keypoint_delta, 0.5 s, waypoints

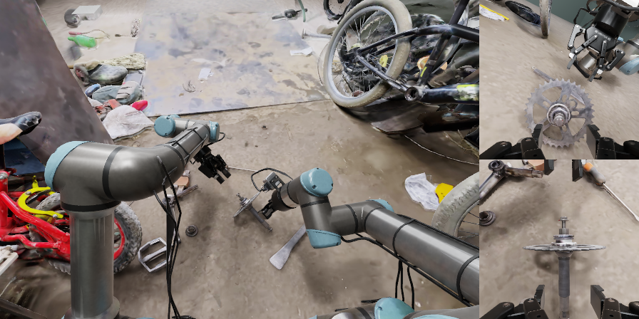R 93 786 462, -33 90 28, 66 1 75, 56. L -62 786 596, 68 44 -58, -39 -45 -80, 54. Camera 925, 0 75 66, 100 0 0

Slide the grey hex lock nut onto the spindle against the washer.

R503492498503499503497499496 L500500500502501504498497496
